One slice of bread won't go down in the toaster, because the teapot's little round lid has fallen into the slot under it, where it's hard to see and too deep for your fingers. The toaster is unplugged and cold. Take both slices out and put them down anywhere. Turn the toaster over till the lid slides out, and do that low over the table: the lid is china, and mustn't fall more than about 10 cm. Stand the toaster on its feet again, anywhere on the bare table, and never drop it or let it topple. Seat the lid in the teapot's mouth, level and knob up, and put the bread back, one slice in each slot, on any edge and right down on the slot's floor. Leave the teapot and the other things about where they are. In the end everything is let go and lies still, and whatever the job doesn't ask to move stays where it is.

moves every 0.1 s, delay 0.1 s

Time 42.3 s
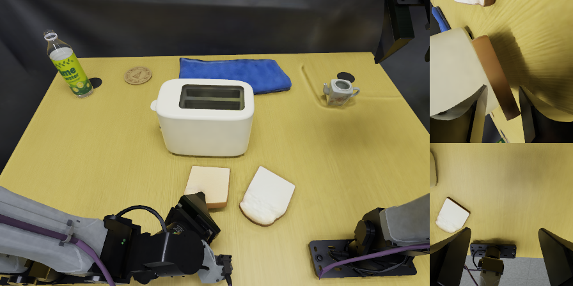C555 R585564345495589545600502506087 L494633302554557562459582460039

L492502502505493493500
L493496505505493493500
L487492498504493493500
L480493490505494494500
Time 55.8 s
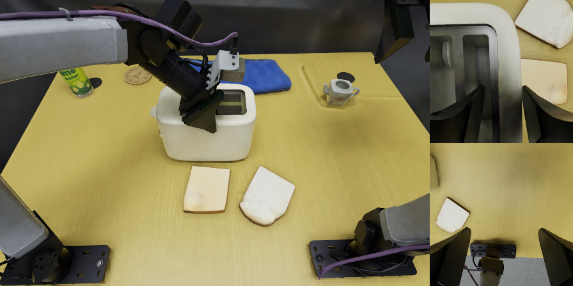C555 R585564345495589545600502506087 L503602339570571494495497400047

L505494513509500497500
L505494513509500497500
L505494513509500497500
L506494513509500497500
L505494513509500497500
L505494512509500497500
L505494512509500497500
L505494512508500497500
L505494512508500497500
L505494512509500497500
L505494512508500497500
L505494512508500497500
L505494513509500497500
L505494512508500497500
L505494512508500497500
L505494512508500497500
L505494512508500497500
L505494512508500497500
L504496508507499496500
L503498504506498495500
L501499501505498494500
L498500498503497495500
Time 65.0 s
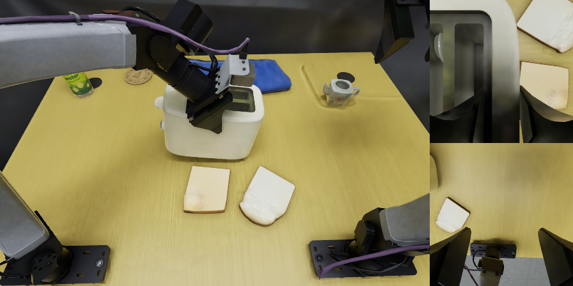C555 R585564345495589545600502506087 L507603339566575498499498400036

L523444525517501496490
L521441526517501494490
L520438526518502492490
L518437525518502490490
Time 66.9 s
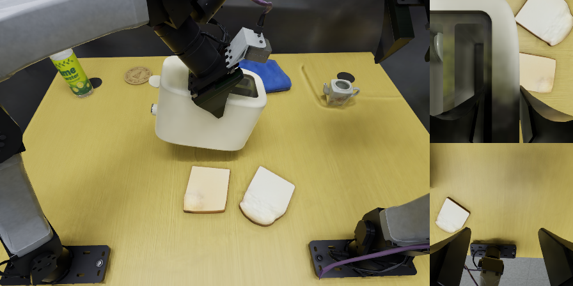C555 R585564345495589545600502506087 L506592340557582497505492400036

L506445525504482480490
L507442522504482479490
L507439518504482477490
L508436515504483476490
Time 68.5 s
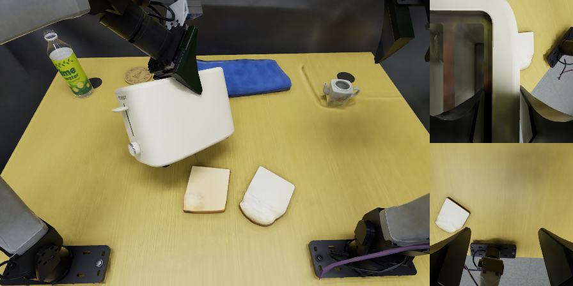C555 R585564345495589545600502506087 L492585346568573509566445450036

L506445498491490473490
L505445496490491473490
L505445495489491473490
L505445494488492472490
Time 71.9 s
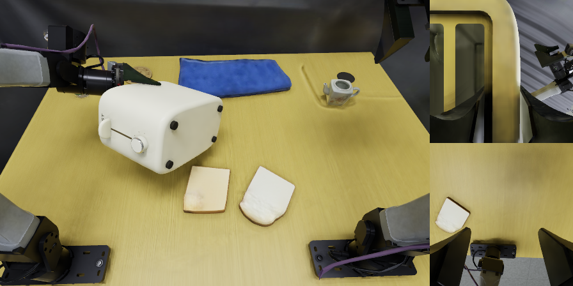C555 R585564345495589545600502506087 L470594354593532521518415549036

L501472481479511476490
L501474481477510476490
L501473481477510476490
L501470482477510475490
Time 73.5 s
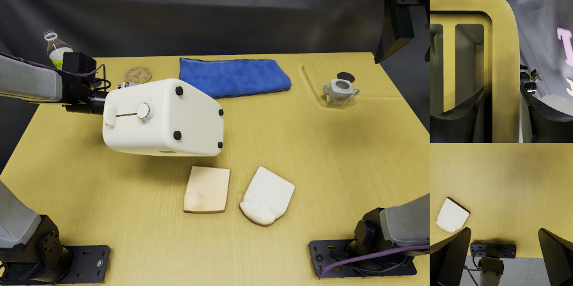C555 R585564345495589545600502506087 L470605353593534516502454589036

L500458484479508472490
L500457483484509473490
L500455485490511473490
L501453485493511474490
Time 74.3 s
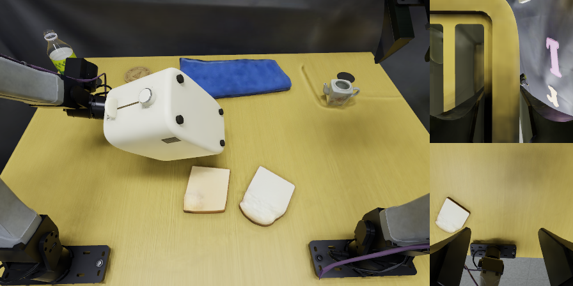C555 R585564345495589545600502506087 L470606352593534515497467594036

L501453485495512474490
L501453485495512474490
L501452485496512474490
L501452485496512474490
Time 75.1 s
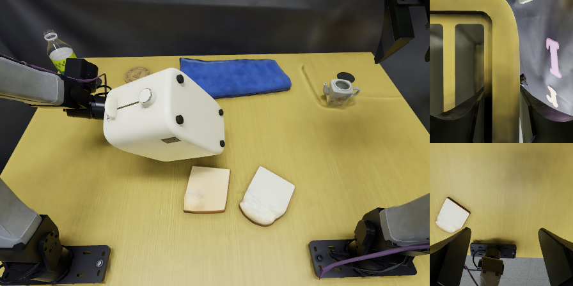C555 R585564345495589545600502506087 L470607352593534515497467594036

L501452485496512474490
L501453484496512474490
L501453484496512474490
L501452485497512474490
L501453485496512474490
L496445485503511476490
L492437486510510479490
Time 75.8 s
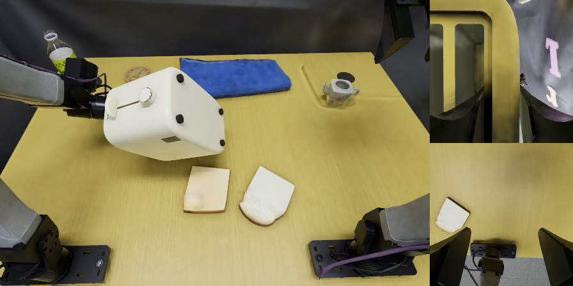C555 R585564345495589545600502506087 L470607352593534515497467594036

L489428487517509481490
L493427488515509481490
L494421489519508483490
L493422490521508485490
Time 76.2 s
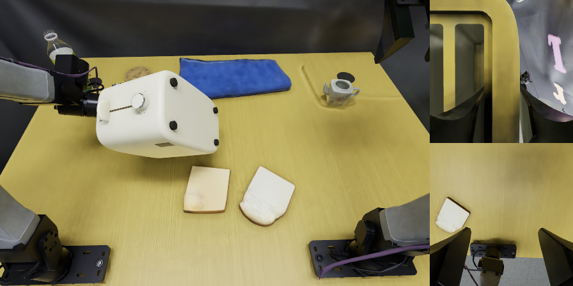C555 R585564345495589545600502506087 L466603352592534519498457590036

L490424490523507488490
L489429492524506491490
L490434491525506493490
L491439490524506495490
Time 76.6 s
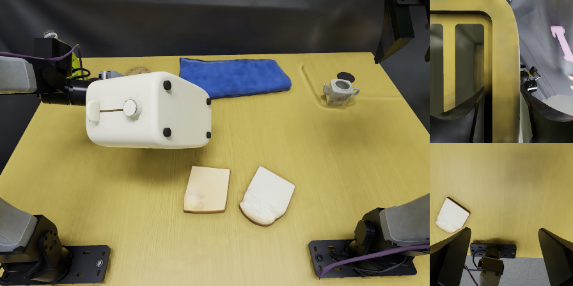C555 R585564345495589545600502506087 L462595354589536527501439579036

L492442491524506496490
L492441492524506498490
L492440493525506499490
L492438494525506500490
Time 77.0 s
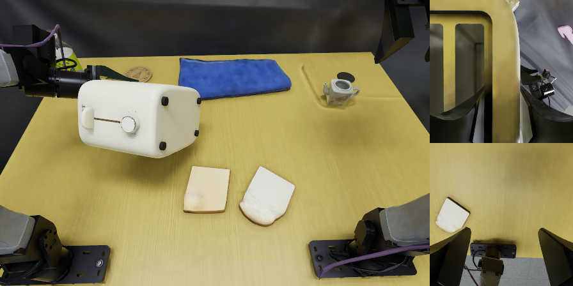C555 R585564345495589545600502506087 L457593354583543535511425566036

L493437494525506501490
L494438495524505502490
L495438496524505503490
L494439498523504505490
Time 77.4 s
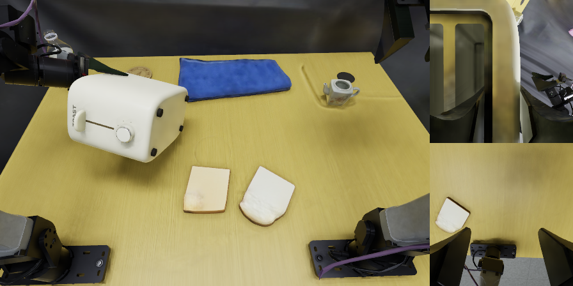C555 R585564345495589545600502506087 L450588356574551545526417550036

L493440500523504506490
L492442501524504507490
L492443502524504509490
L492445504524504510490
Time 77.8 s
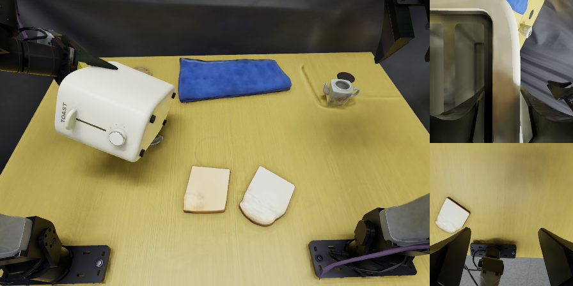C555 R585564345495589545600502506087 L445585357565557551540418541036

L491445506525503512490
L489447508525503513490
L488449510525503515490
L486451512525503516490
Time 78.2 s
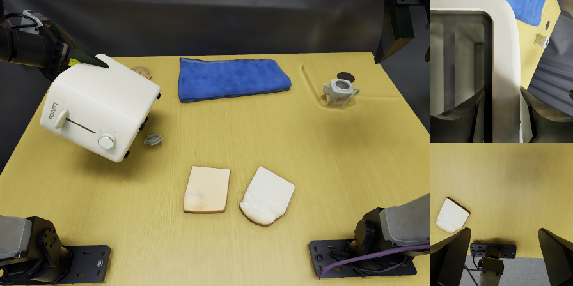C555 R585564345495589545600502506087 L439583359553564555557425533036

L484452514525502518490
L483454516524502519490
L481455518524501521490
L480456519523502523490
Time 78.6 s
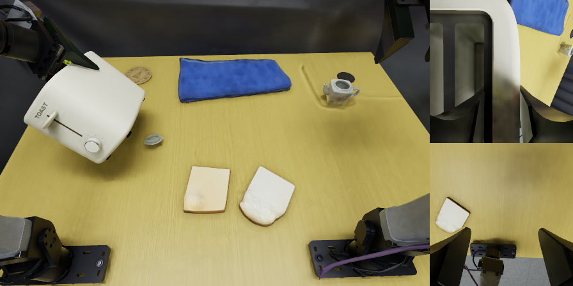C555 R585564345495589545600502506087 L431585360536573558574440529036

L478457521522501524490
L478459522521501525490
L479461524519502526490
L477465525517502527490
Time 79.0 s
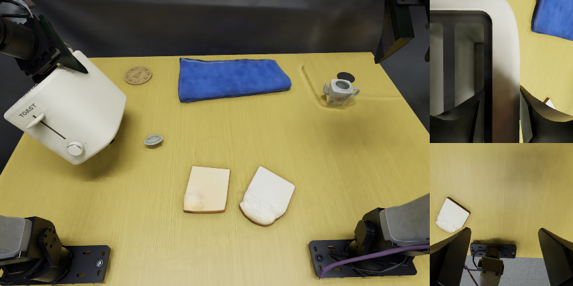C555 R585564345495589545600502506087 L424586360521578559585456528036

L474467526516501528490
L479467527516501522490
L478470528515500521490
L479470528514500521490
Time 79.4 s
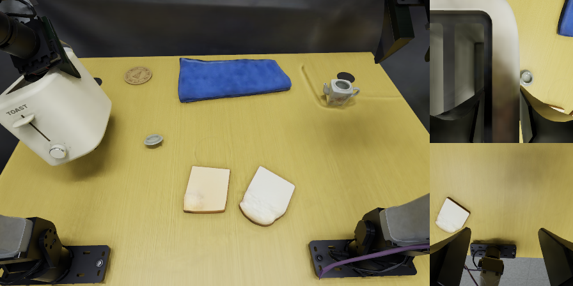C555 R585564345495589545600502506087 L419588359505582556593476527036

L480469528514501521490
L482466528515501518490
L481464528516501516490
L482464527515500516490
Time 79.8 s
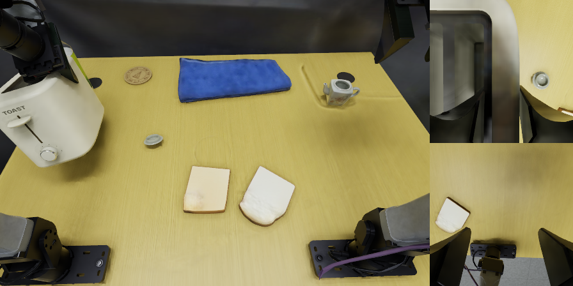C555 R585564345495589545600502506087 L416590359497584554596487526036

L482465527515500517490
L481466527514500517490
L481467527514501517490
L480467526514500517490
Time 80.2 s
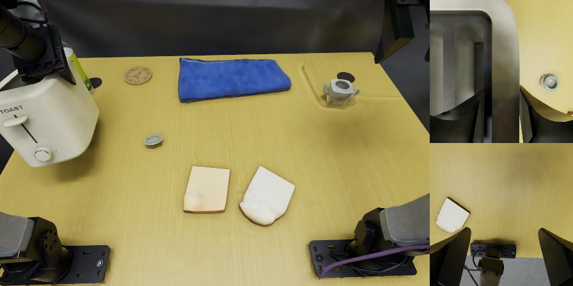C555 R585564345495589545600502506087 L414591360492585552596494526036

L482465526514501516490
L485463526515501514490
L486463526516501512490
L487462526516500511490
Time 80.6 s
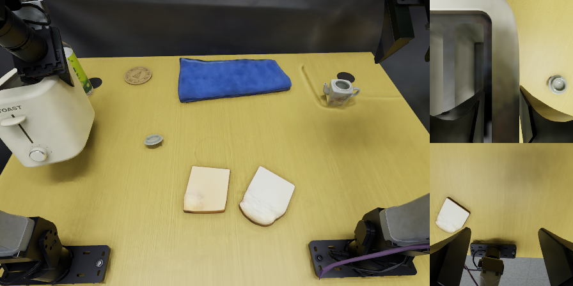C555 R585564345495589545600502506087 L413592360488585551597499525036

L487462526516500511490
L487462526516500511490
L487462526516500511490
L487462526516500511490
R486506501502499500485 L489466529516501511490
R472512501505498501485 L490473530516501511490
R461516502508498501491 L493484529514501509490
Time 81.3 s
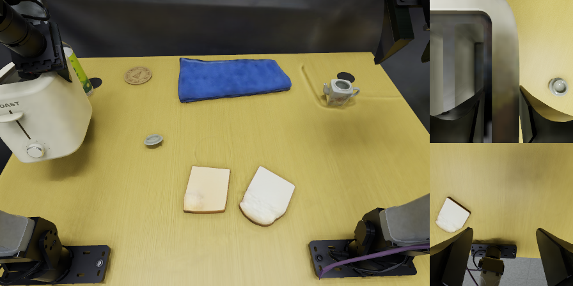C555 R581567344493590543600503509072 L412589362485583554597502524036

R473507504509500501500 L493488525512500507490
R475503509512503500500 L494493523511500506490
R473506512512503500500 L494497522511500506490
R463512510512502501500 L494500522511500507490
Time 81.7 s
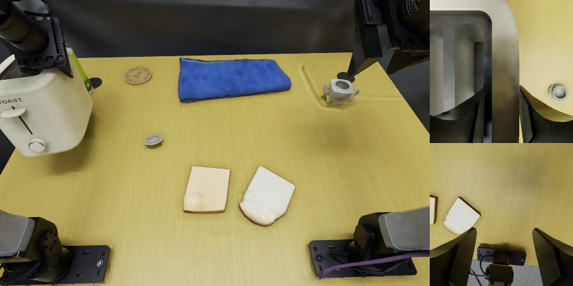C555 R571571343490588547599504513072 L413589364485581556597503523036

R474506510511503501500 L494499521511500506490
R476504512513504501500 L493497519511500506490
R473505513514504501500 L492495519512499506490
R464510511514503502500 L492494518512499506490
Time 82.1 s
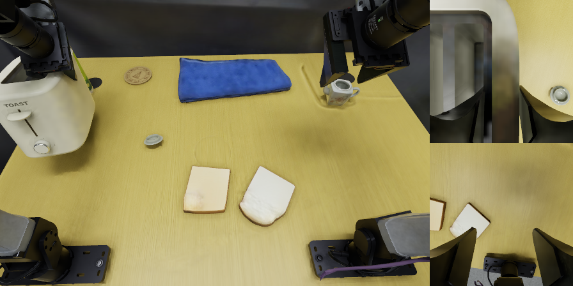C555 R560576343488585551599504516072 L413592365485581557597503522036

R474505511512504502500 L493492517512499506490
R475503514513505503500 L493490517512499506490
R472503514514505503500 L493489517513499506490
R463508512514503503500 L492488516513499506490
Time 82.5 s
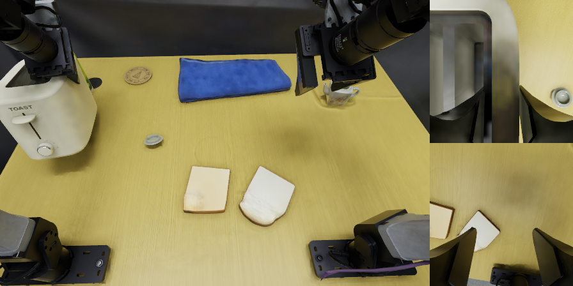C555 R550581343486582556598504519072 L413594365484581557598503522036

R473503511512503503500 L492487515513499506490
R474502513513504503500 L492486515514499506490
R471503515514505504500 L492485515514499506490
R462508512514503504500 L492484515515499506490
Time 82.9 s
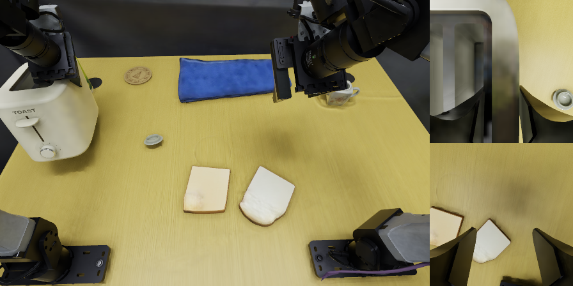C555 R540585344484578561598503522072 L413597365484581557598504522036

R471505512512504503500 L492480515515499506490
R471505515512504503500 L493479513516499506490
R468509516512504503500 L494478511518499506490
R460514514512503503500 L495479509519499506490
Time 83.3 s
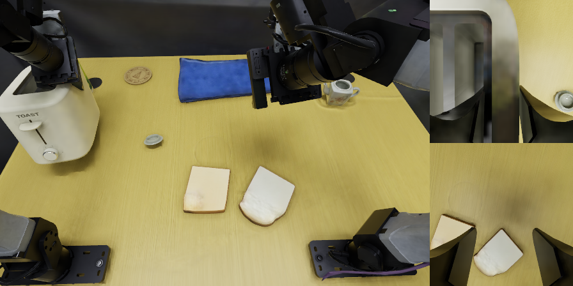C555 R529589344481572567597503525072 L414599365484580557598504522036

R470511512510503503500 L494477510518499506490
R469508514511504504500 L494476511518498506490
R467507514512504505500 L494474512520498506490
R459512513513503505500 L494475510521498505490
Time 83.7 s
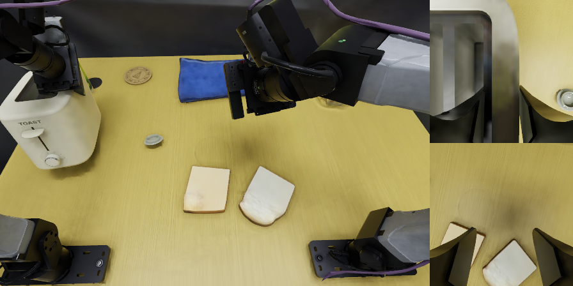C555 R519594344479568570596502527072 L414601362484579559598504521036

R469510511510503504500 L494474511519498505490
R469508512511503504500 L494475512519498505490
R466506513512503505500 L495476513520498505490
R459512511512502505500 L496477511520498504490
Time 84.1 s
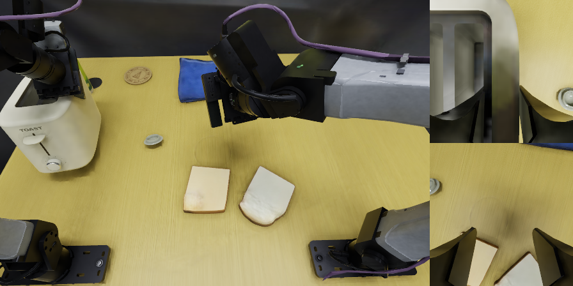C555 R509598345476563574595502530072 L415602360484577562598504521036

R469511509510503504500 L495475512519498504490
R469509509510503504500 L494475513519497504490
R466507510512503505500 L495475514520497504490
R459511510512502505500 L496477513520497504490
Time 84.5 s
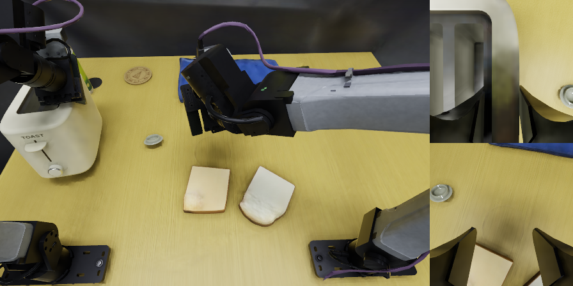C555 R498604346473558577595500532072 L416604358484576563598504520036

R467507509510502505500 L495476514519497503490
R467504510511503506500 L495478513518497503490
R463500512513503507500 L496480512518497502490
R455505511514501507500 L497482510517497502490
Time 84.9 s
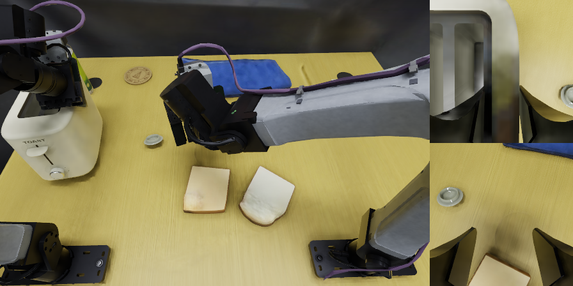C555 R489611346472553580594499534072 L416604356484574566598504520036

R463500510511501506500 L497482511516497502490
R464499511512501507500 L497483511515498502490
R462497512513501507500 L497486510514498501490
R456505511513501507500 L498488508513498501490
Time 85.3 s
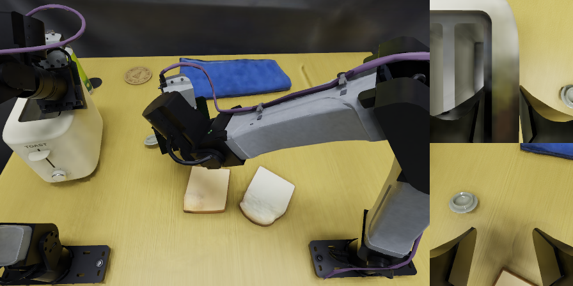C555 R478617347469547583593499536072 L416605355483571568598503521036

R465504508511501505500 L498488509513498501490
R467504508511501505500 L498489508511498501490
R465503509512501506500 L499490508510499501490
R458509509513501506500 L499492508509499501490
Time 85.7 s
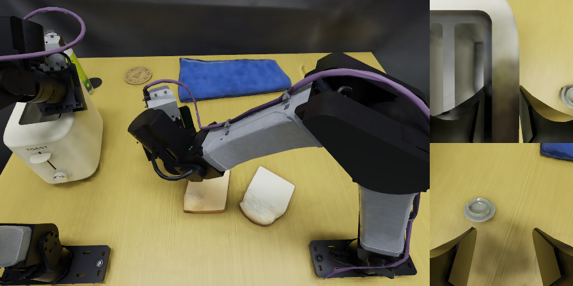C555 R469623347466542584593498538072 L416605354483571569598503521036

R468507506510501505500 L499492507509499501490
R481499505508501504500 L499491508509499501490
R491488507507503504500 L499491508509499501490
R492485508506503505500 L499491508509499500490
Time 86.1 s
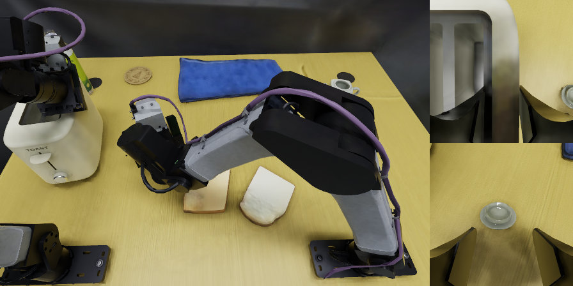C555 R461629347464538585592497540072 L416606354483570569598503521036

R494488506505503504500 L499491508509499500490
R495490505505503503500 L499491508509499501514
R495491505505503503500 L499491508509499501509
R496491505504503503500 L499491508509499501508
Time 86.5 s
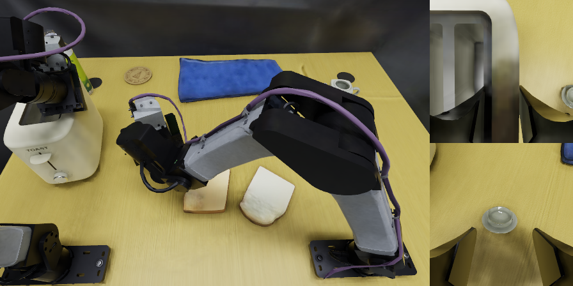C555 R461628348464536586592498540072 L416604355482569570598503521040

R496492505504503503500 L501499505505499499500
R496492505504503502500 L502506502
R496492505504503502500 L502509500
R496492505504503502500 L502510498
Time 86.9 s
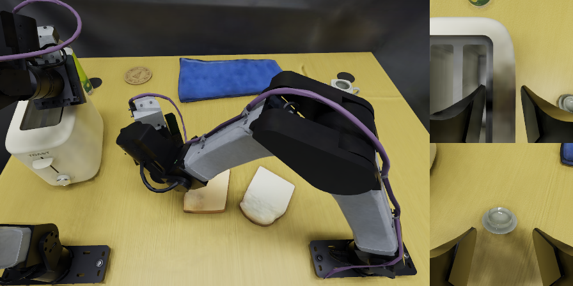C555 R461627348464536586592498539072 L415601357481564575597503522045

R496492505504503502500 L502510498
R496493504504502502500 L504501496
R496495503503502502500 L505492494
R498499502 L505482491499500498505
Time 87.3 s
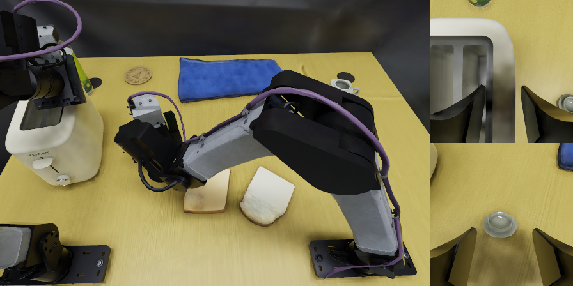C555 R460626349465534587592499538072 L416600357481564575597503522045

R498500501 L504474488498500497505
R498501500 L503474481496499497500
R498501500 L503480477494499497500
R498501500 L504492478492499497500
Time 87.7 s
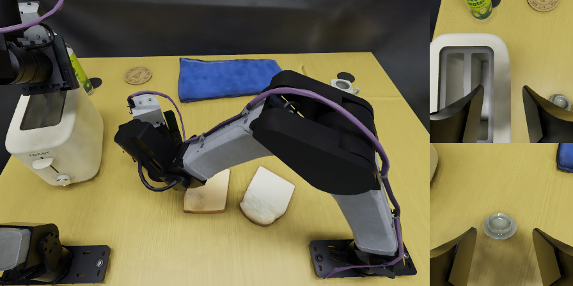C555 R460625349465533588593499538072 L416588356481560578598502522049

R498501500 L504499477491499497500
R498501500 L505502478492499497500
R498501500 L505501479493499497500
R498500500 L504499481494498497500
